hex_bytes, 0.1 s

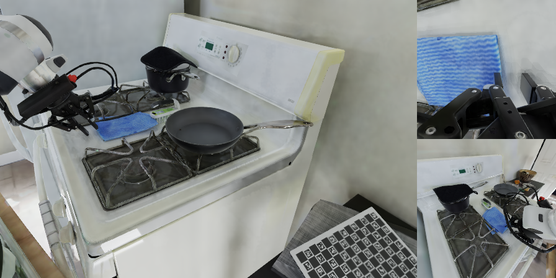R -336 390 664, 44 88 20, -79 48 -37, 29. Camera 415, 2 53 85, 100 -3 0

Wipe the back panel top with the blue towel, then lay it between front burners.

7CB80E7F78257FA7F6A9D
